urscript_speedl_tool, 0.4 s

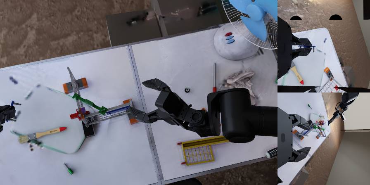R -4 889 304, -69 56 45, 47 -12 87, 84. L -483 1044 304, 2 84 54, 98 8 -17, 9. Camera 1112, 0 94 34, 100 0 0

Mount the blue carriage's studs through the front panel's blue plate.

speedl(in_tool([0.063, -0.061, 0.049, 0.00, 0.19, -0.17]), a=5) # right
rq_move(55) # right
speedl(in_tool([0.050, 0.083, -0.061, -0.24, 0.15, -0.02]), a=5) # left
rq_move(255) # left
